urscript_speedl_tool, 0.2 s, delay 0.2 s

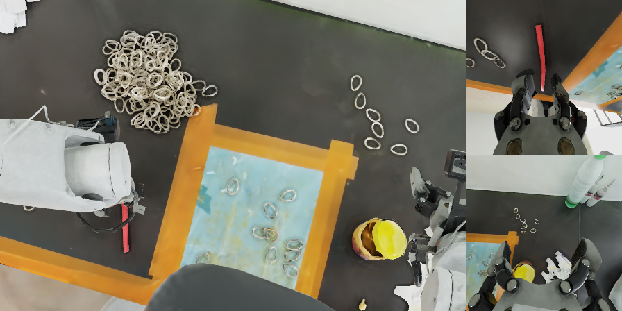R 338 1086 169, 17 60 78, 98 -2 -20, 120. L -195 1236 153, 1 100 -2, 99 0 11, 31. Camera 1282, 0 98 18, 100 0 0

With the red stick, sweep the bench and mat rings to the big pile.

speedl(in_tool([0.000, 0.000, 0.000, 0.00, 0.00, 0.00]), a=5) # right
rq_move(0) # right
speedl(in_tool([-0.001, -0.002, 0.016, 0.00, 0.05, -0.05]), a=5) # left
rq_move(191) # left
